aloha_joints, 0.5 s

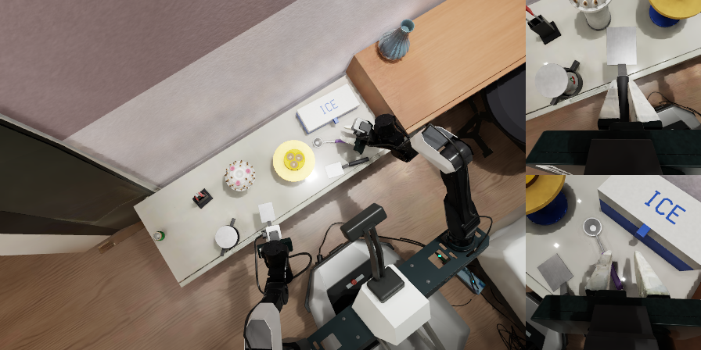R joints 4 101 -45 -47 18 -22, 460 -251 58, 69 38 -62, 51 -86 4, 35. L joints -37 74 -34 -23 20 6, 332 180 145, 60 -25 -76, -40 -92 -1, 16. Camera 350 197 1418, 12 -8 -99, -59 -81 0
[-0.653, 1.296, -0.587, -0.396, 0.357, 0.113, 0.16, 0.071, 1.762, -0.783, -0.824, 0.310, -0.392, 0.35]

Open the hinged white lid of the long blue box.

[-0.653, 1.296, -0.587, -0.396, 0.357, 0.113, 0.00, 0.216, 1.835, -0.687, -1.155, -0.082, -0.149, 0.36]
